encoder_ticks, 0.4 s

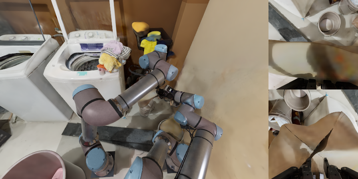R joints 47 -135 138 -115 -31 -65, 419 -171 812, 72 51 -46, -57 82 1, 29. L joints 36 -73 62 -80 -97 92, 439 -158 838, -11 -8 -99, 57 -82 0, 10. Camera -122 58 1420, 68 -4 -73, -5 -100 1
2587,516,3622,740,1701,1313,29,2457,1220,2758,1141,940,3091,10

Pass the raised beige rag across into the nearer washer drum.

2499,479,3567,983,1669,1150,30,2458,1216,2762,1140,940,3092,0
